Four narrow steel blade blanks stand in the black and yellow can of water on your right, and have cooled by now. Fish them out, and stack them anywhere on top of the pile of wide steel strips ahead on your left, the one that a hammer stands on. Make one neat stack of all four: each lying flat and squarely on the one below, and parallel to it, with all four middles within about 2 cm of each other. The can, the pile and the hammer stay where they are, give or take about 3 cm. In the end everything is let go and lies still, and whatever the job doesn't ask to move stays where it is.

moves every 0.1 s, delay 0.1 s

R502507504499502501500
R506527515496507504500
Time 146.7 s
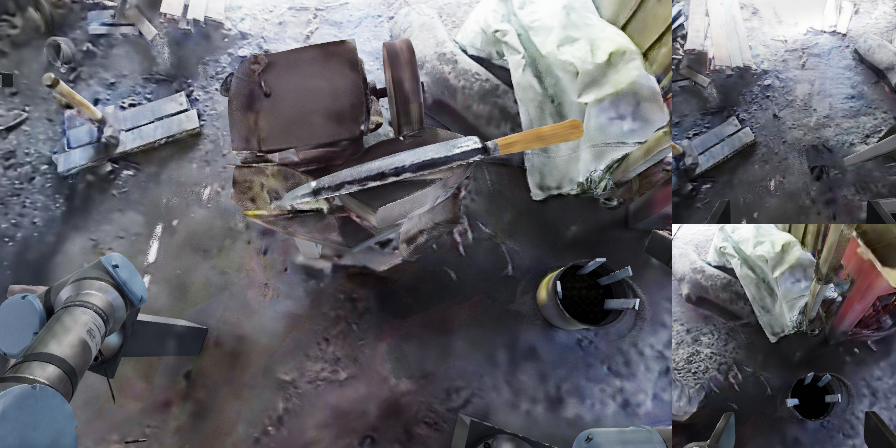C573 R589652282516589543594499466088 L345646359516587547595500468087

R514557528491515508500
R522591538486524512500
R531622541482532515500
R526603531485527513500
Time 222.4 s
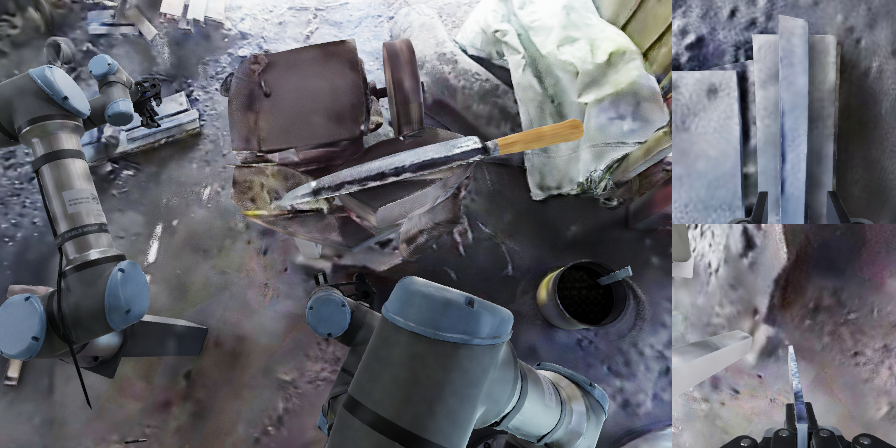C573 R450778287480595523528528408008 L299845444498600499524499403042

R400508530519467507492
R403509527521468507492
R410509522521470506492
R414509519521472506492
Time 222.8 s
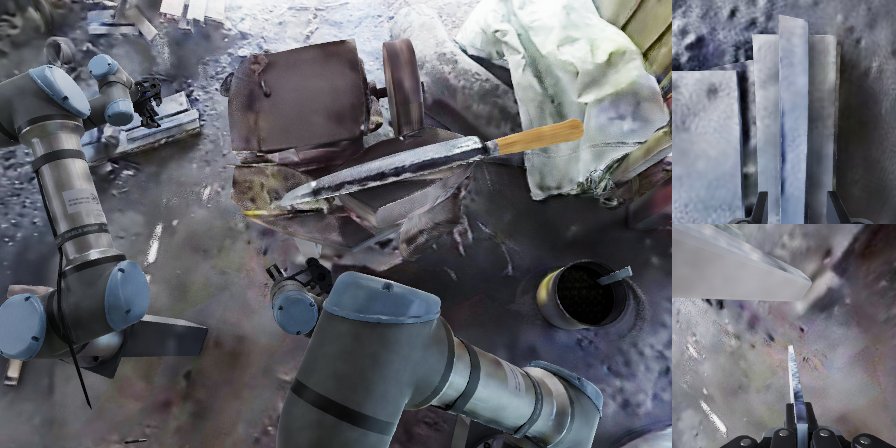C573 R427780294468590530548543424008 L299845444498600499524499403042

R424508515519475505492
R442506511515481504492
R462504507510488502492
R477502505506493501492
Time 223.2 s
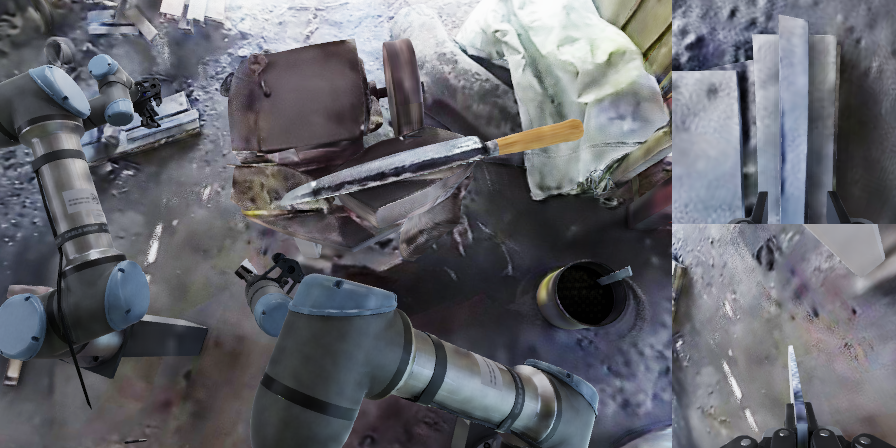C573 R409782297457583536560556443008 L299845444498600499524499403042

R488500503503496501492
R494499502
R497499502
R498499501
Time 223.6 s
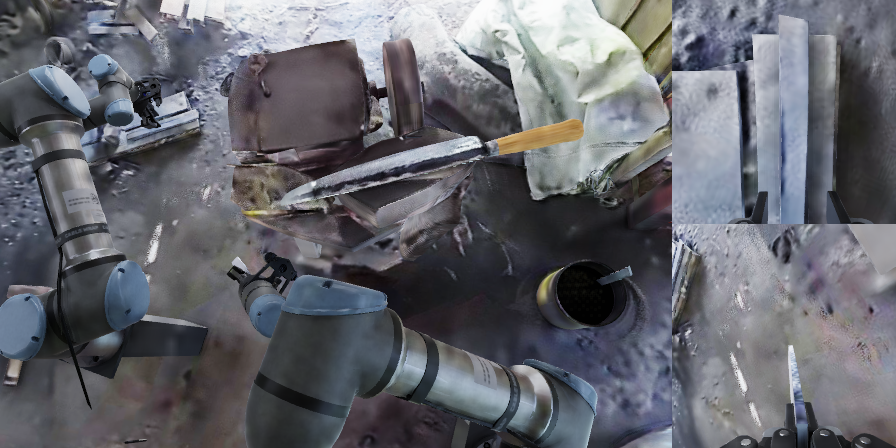C573 R405783298455581537562558448008 L299845444498600499524499403042

hold
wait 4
L503500496500501499500
L513499487498504497500
L527498472496509493500
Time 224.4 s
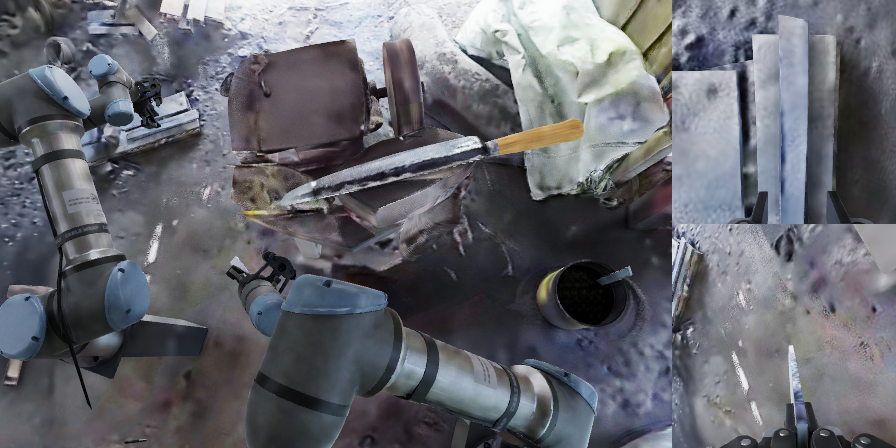C573 R404782298454581537563559449008 L299845444498600499524499403042

L545495453493515489500
L564492432490520485500
L581487410488525481500
L567488425490521484500
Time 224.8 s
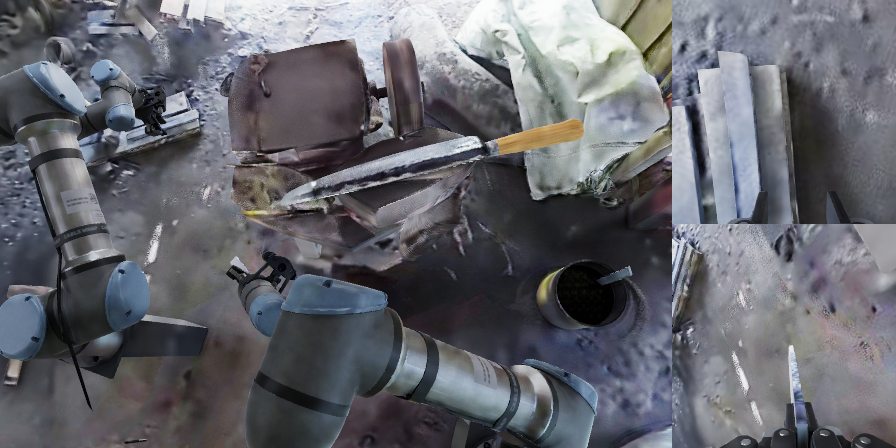C573 R404782298454581537562559448008 L308844434506600493513493401042

L577481409490523481500
L586473393489526477500
L570476411491521481500
L582467392491523477500
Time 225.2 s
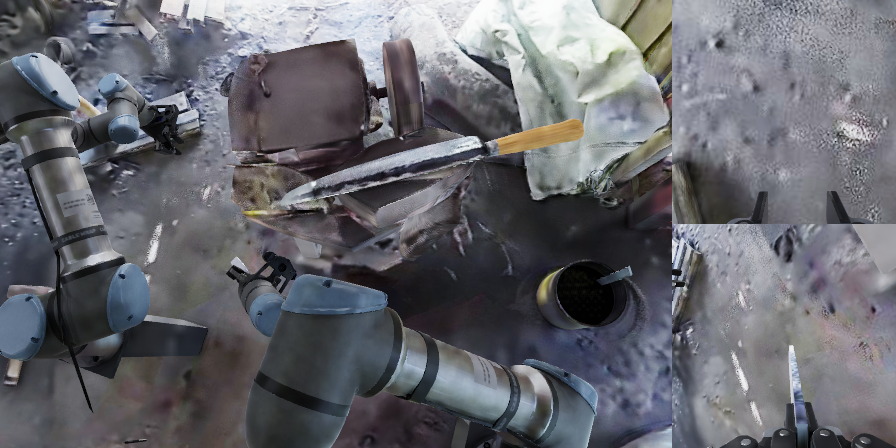C573 R405783298455581537562559448008 L329839409521596480489482402042

L560474419493517483500
L572464398492520478500
L582452379492522474500
L568459399494518478500
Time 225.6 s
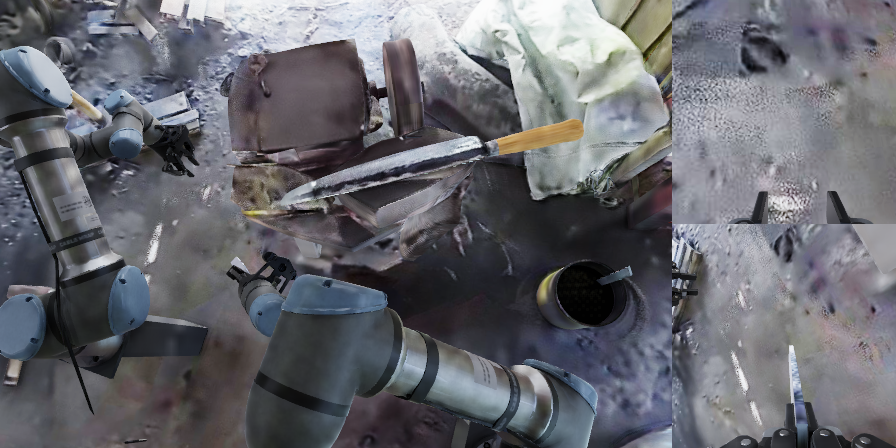C573 R404783298455581537563559448008 L346832386532589469469479407042

L576448382493519474500
L555460413495513481500
L562450397495514478500
L567442386495514475500
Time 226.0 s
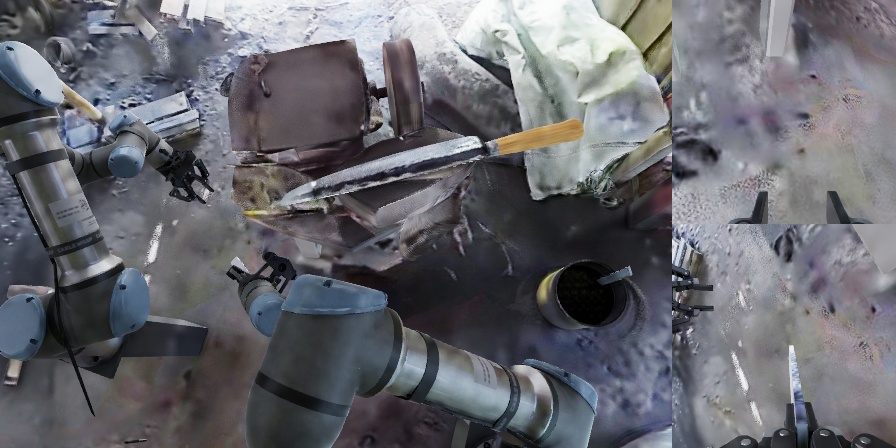C573 R404782298454581537562559448008 L361822363543581460454482413042

L554451406496512480500
L556445399496512478500
L554443400497511478500
L552442402497510479500
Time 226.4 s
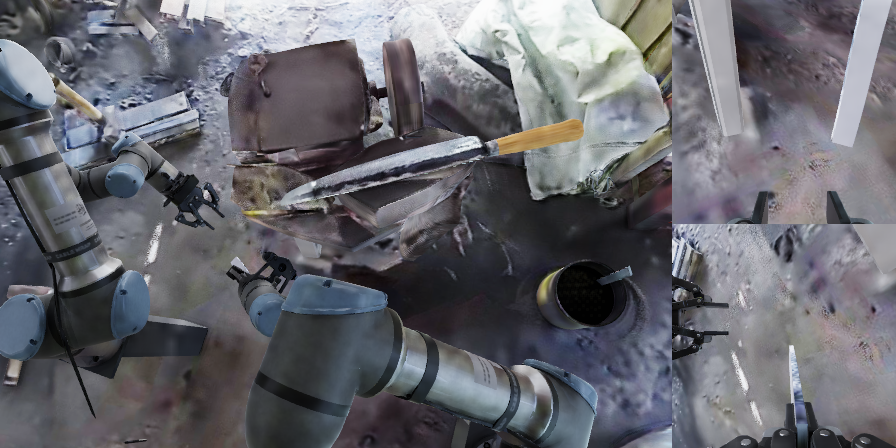C573 R404782298454581537562559448008 L375810339552571452442488419042

L545447412498508481500
L534458432498506485500
L522472455499503490500
L513483473499502494500
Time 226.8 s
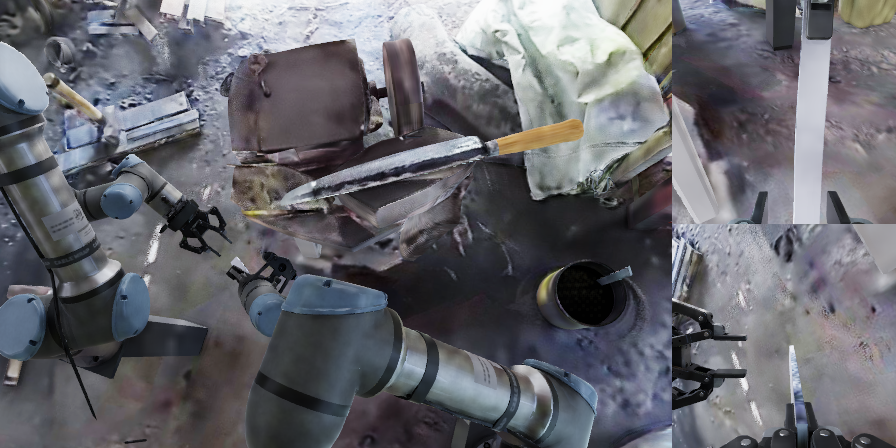C573 R404782298454581537563559448008 L385797318559561447436496424042

L507491486500501497500
L504496493
L502498497
L501499499
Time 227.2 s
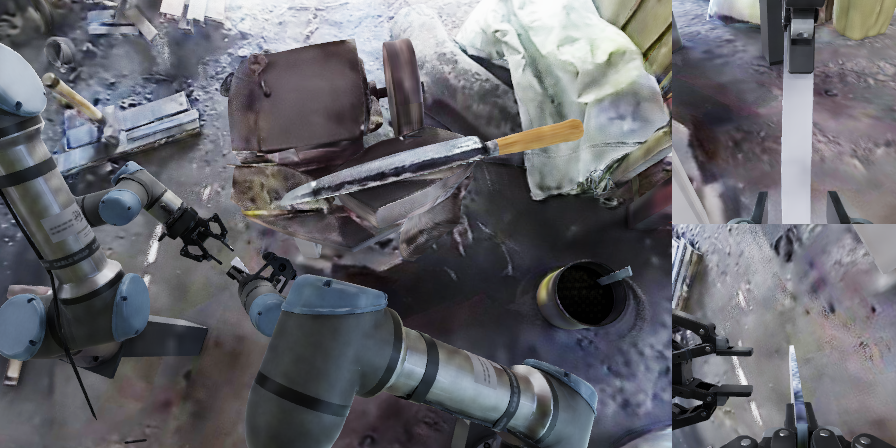C573 R404782298454581537563559448008 L388794313560559446435498424042

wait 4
L503504497
L507507493
L510511490
L513513487499499499500
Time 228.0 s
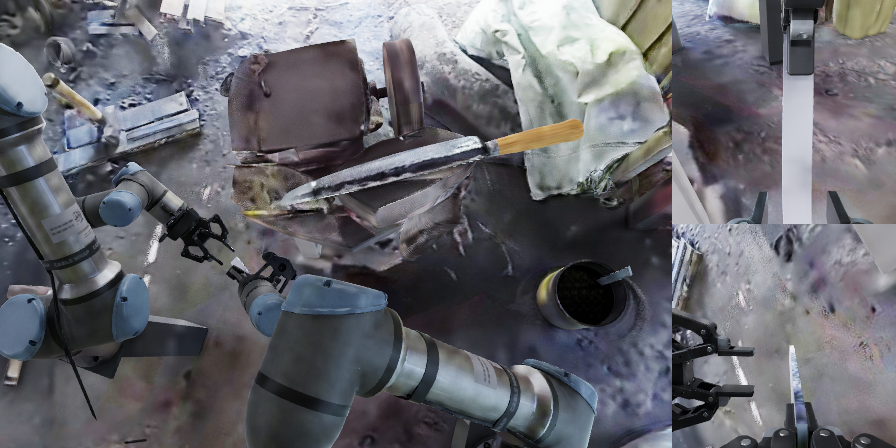C573 R404782298454581537563559448008 L389795312560559446434499425042

L514514486
L515514485
L515515485
L512512487
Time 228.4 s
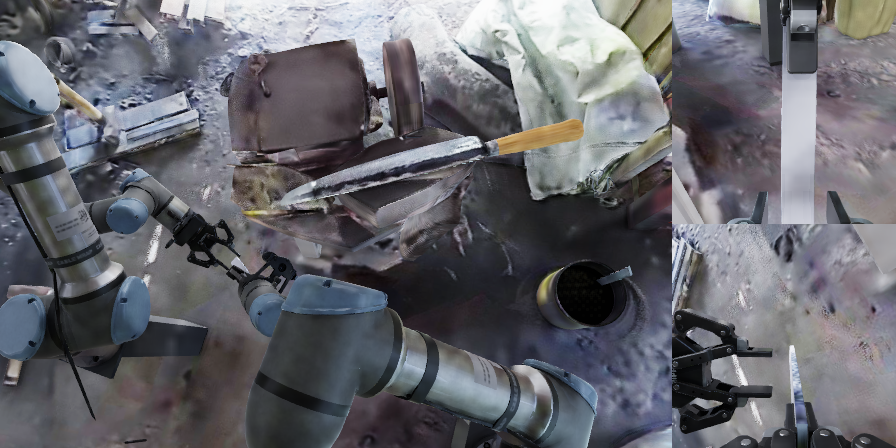C573 R404782298454581537563559448008 L392798309561558446435499424042

L510510489
L508508491
L506506493
L504504495
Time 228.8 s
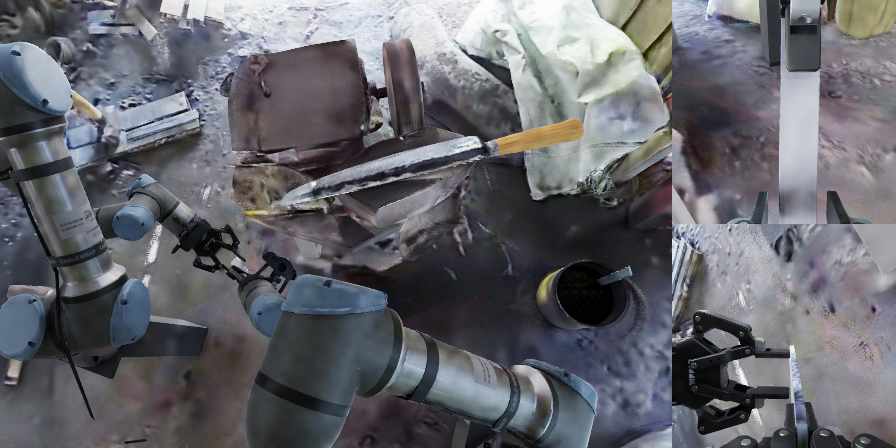C573 R404782298454581537563559448008 L395801307561558447435499424042

L503503496500500500460
L502502497500500500460
L501502498500500500460
L501501498
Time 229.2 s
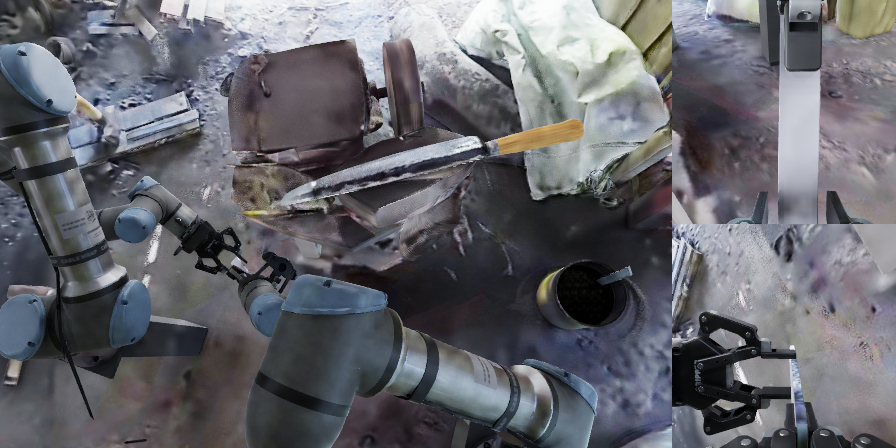C573 R404782298454581537563559448008 L395801306561558447435499424035

L500501499499500500473
L500500499499500500473
R500500500500500500534 L500500500499500500473
R501500500501500500534
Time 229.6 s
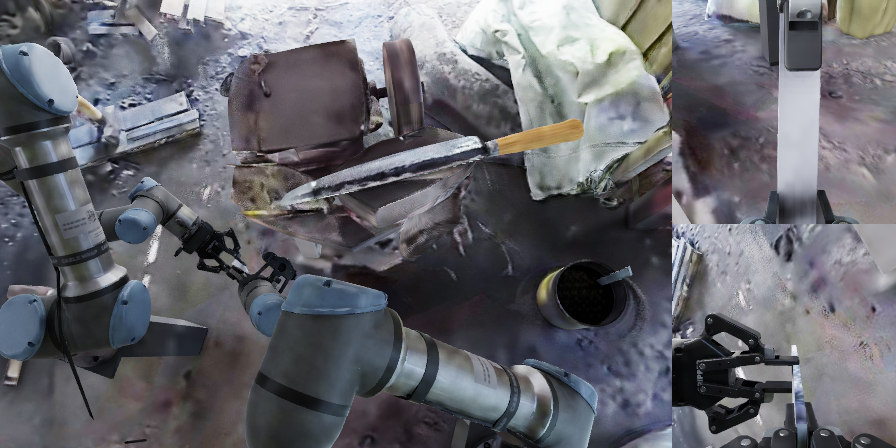C573 R404782298454581537563559448008 L395802305561558447435499424027

R501498499501500500534
R502496499501500500534
R505494496500500499522
R506491495500500499506
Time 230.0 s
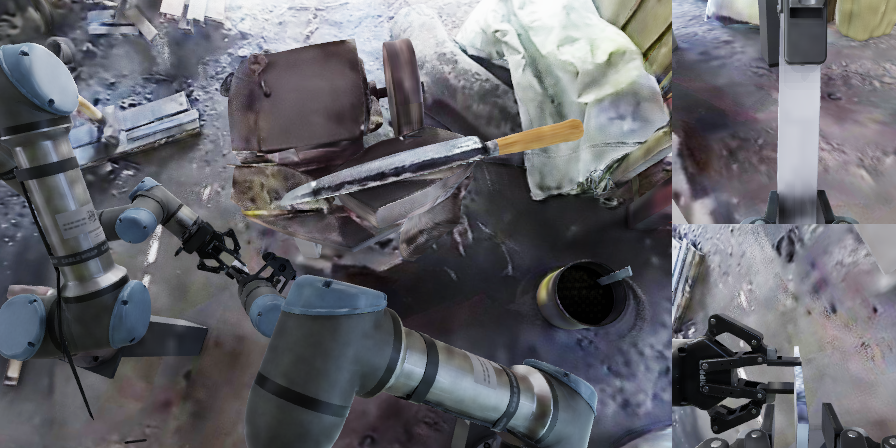C573 R404782298454581538562559449039 L395801305561557446435498424027

R507489494
R508489494
R508489494
R507490494
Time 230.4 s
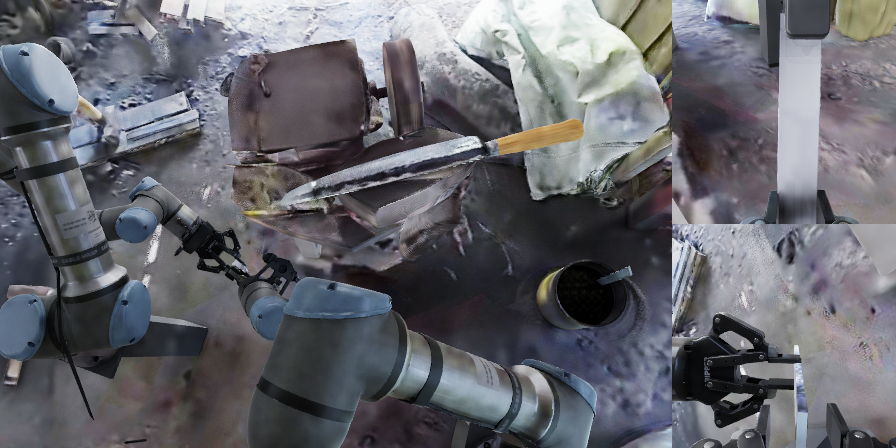C573 R406779297455581538563559449042 L395802305561557446435498424027

R507491494
R506492495
R506493495
R505494496
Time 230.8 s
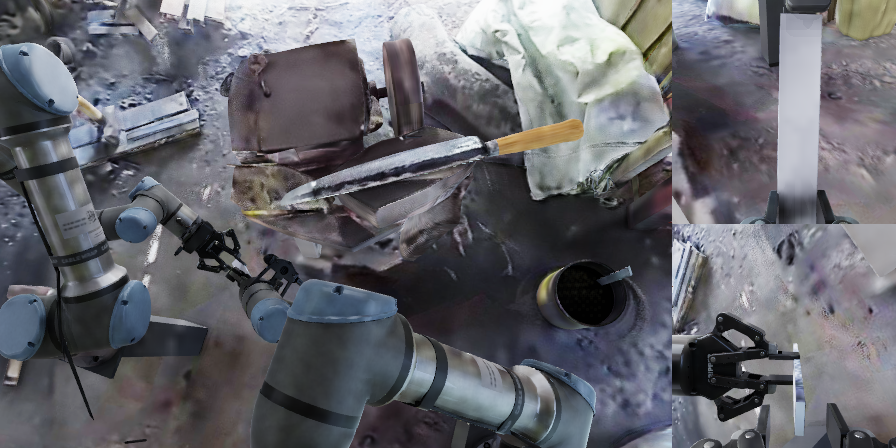C573 R407777296455581538563559449042 L395802306561558446435498424027

R505495496
R504496497
R504496497
R504497497
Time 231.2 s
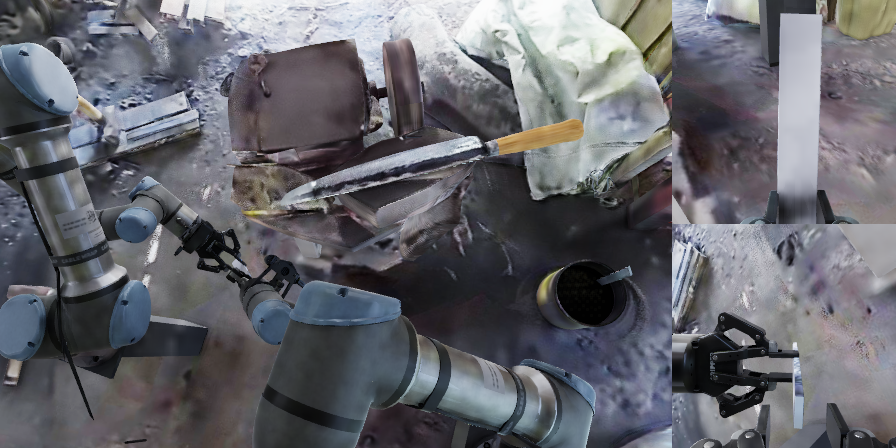C573 R408775295455581538563559449042 L395802306561558446435499424027

R504493497 L500497499
R504489497 L500494499
R503490497 L500494499
R502492498 L500495499
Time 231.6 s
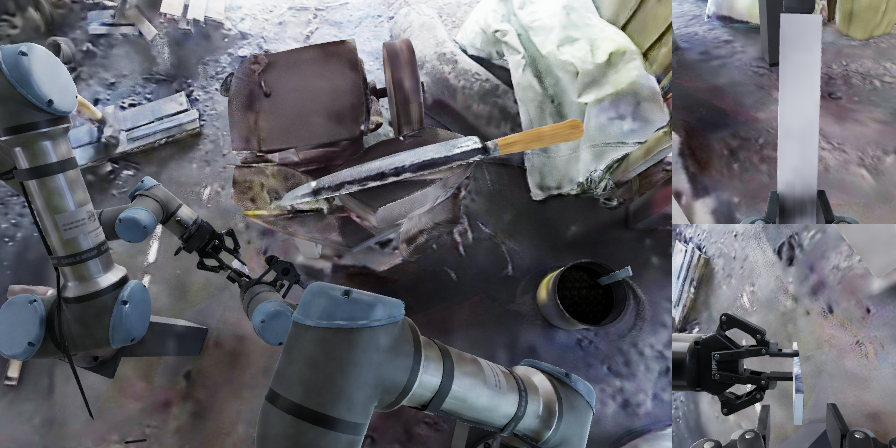C573 R409773295455581538563559449042 L395801306561558446435499424027

R502496498 L500497500
R502498499
hold
hold
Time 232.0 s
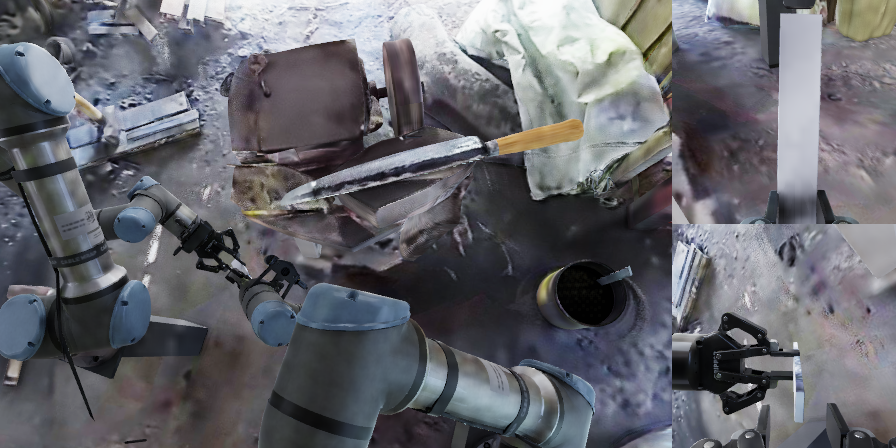C573 R409772295455581538563559449042 L395800306561558446435498424027

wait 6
L498504505501499501490
L491513518501498504490
L481527539502496509490
L468542566502494515490
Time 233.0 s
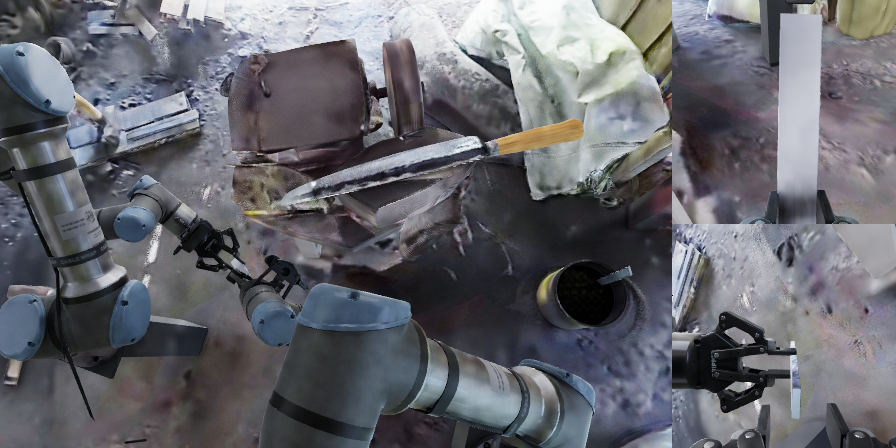C573 R409772294455581537563559449042 L395801307561559447435498424027

L454557593503491521490
L460548580503492518490
L448556599504489522490
L435562617505485525490
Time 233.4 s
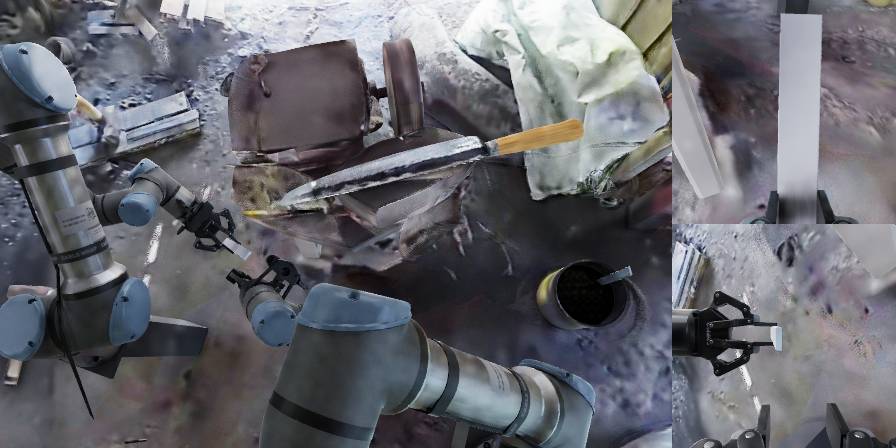C573 R409772294455581537563559449042 L386812325555568452441491420027

L445551597504487521490
L430556617505483525490
L447540587504487519490
L430545609506483524490
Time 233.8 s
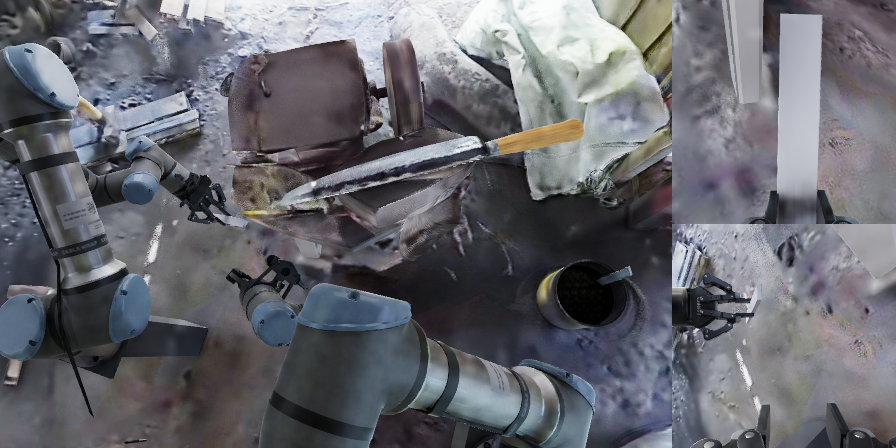C573 R409772294455581537563559449042 L372826350546579460452484414027

L446533583505487518490
L427537607507481523490
L443527582505485517490
L424530604507479522490
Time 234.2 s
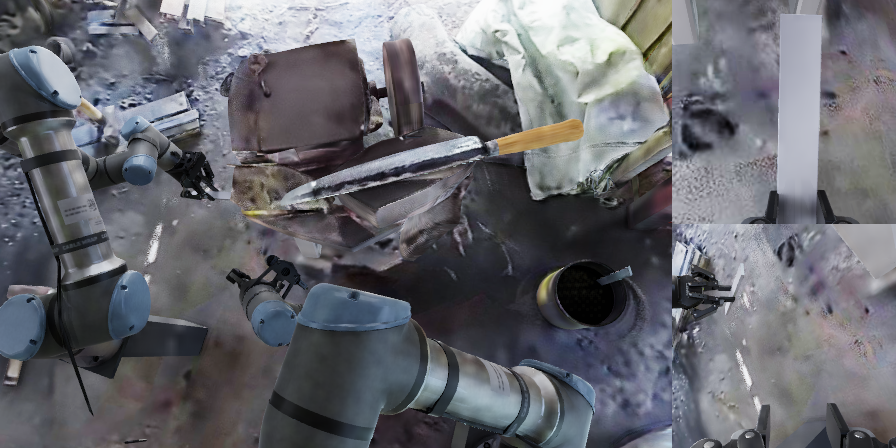C573 R409772294455581537563559449042 L357835373536588469467481408027

L440522579506484517490
L423522598508479521490
L409520609510475523490
L424515589508479519490
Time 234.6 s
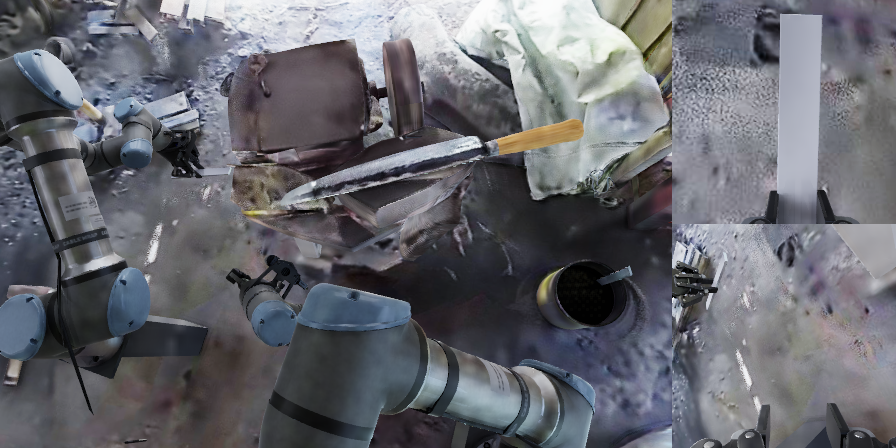C573 R409772294455581537563559449042 L339842398523595480487483402027

L415511595510476520490
L414506591510476520490
L414502588511475519490
L422499578510477517490
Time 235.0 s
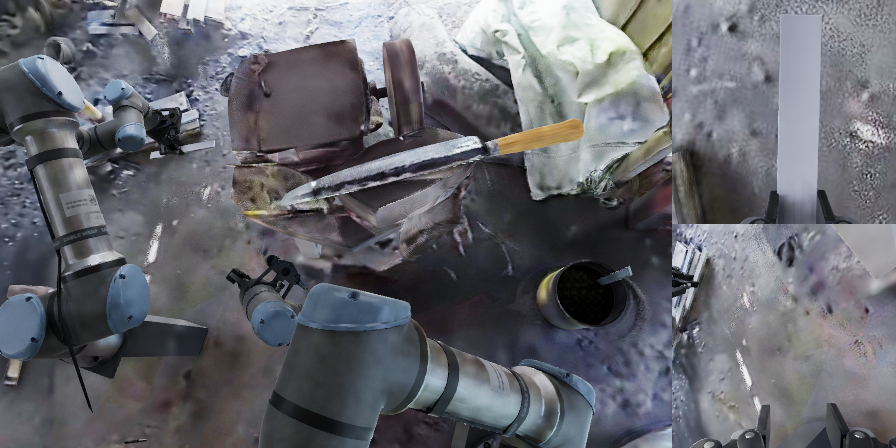C573 R409772294455581537563559449042 L318845421509599491509490401027

L439498559509482513490
L459497539506488509490
L476498523504493505490
L487499512502496503490
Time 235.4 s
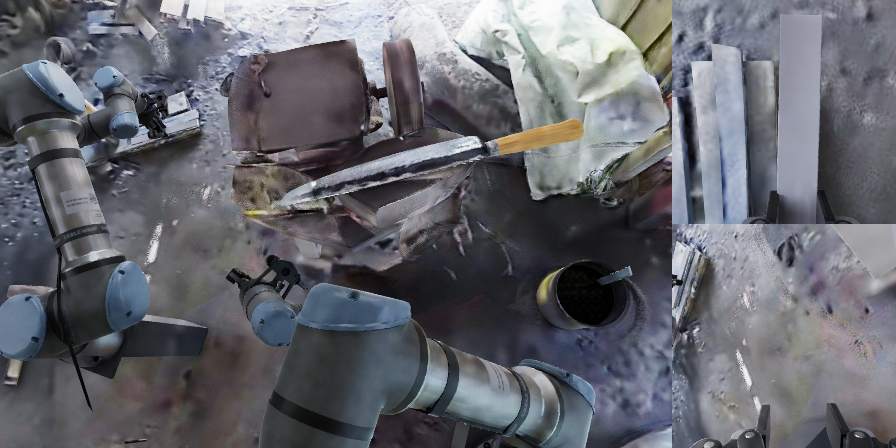C573 R409772294455581537563559449042 L306845434500600498522498403027

L494499506
L497500503
L498500501
hold
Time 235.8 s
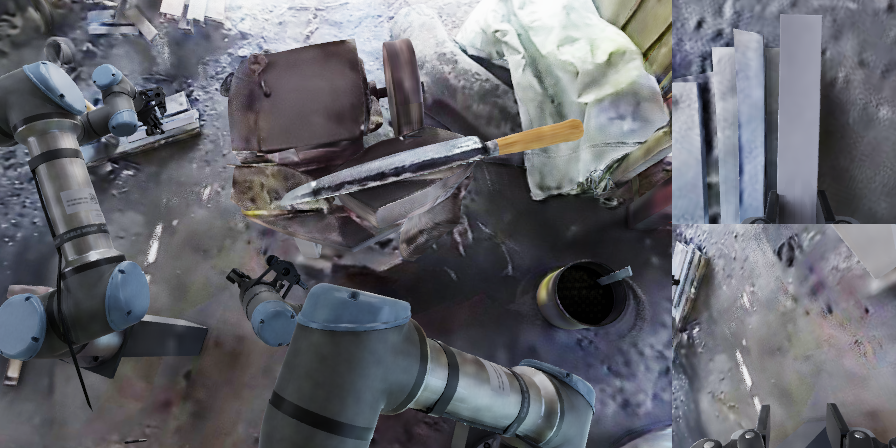C573 R409772294455581537563559449042 L303845436499600499525500403027

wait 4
R512509498496502499500
R546530490488508496500
R597558475475517490500
R591554476476516491500
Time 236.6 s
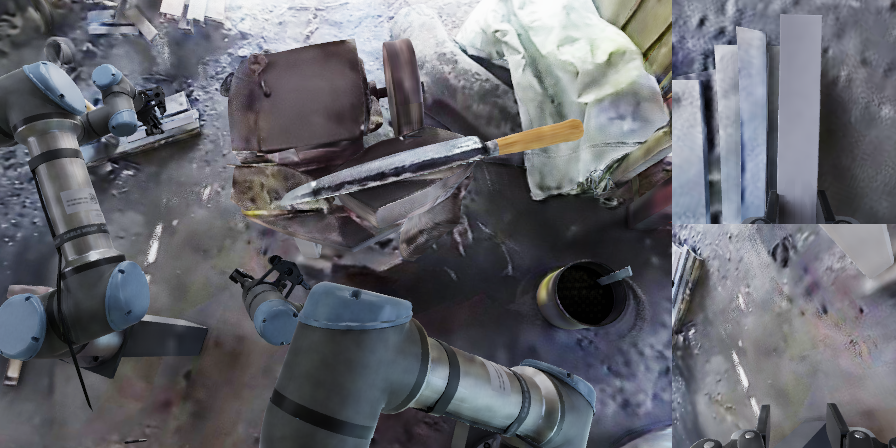C573 R413774294457583536562556445042 L303844436498600500525500403027

R637569455465526486500
R609552461472521489500
R650558435462531484500
R618542445470525487500
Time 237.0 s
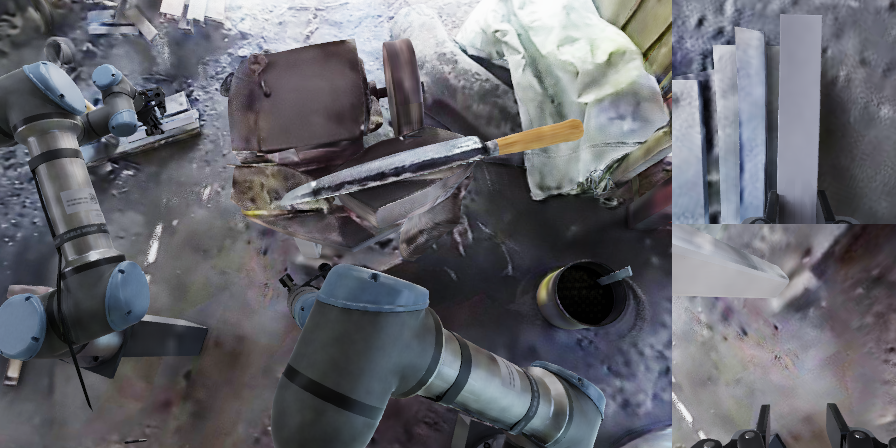C573 R444791284472594518554531421042 L303845436498600499525500403027

R589529456478519490500
R618526431469529486500
R592518444476523489500
R628514411465535483500
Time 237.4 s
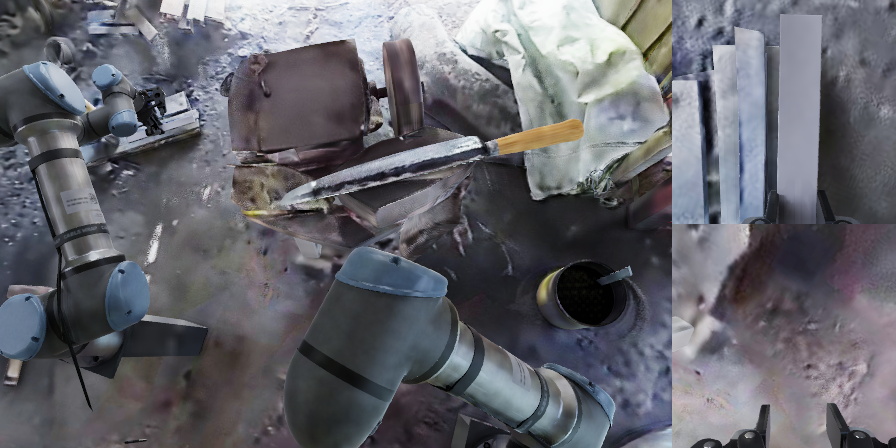C573 R467798273482598502540509409042 L303845436498600499525500403027

R600507428473528487500
R616498406467535483500
R586494427475527487500
R587487419474529485500
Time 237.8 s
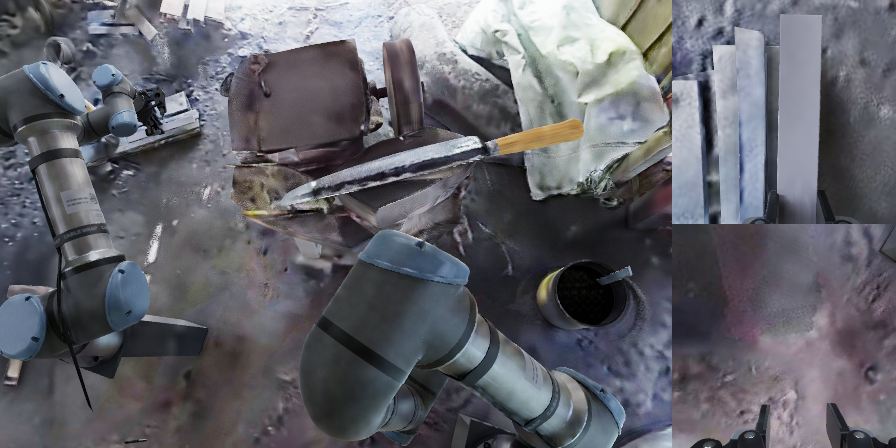C573 R494801254492598480515481403042 L303845436498600499525500403027

R570485430478525487500
R550487448484518490500
R532491465489512494500
R517494481494507496500
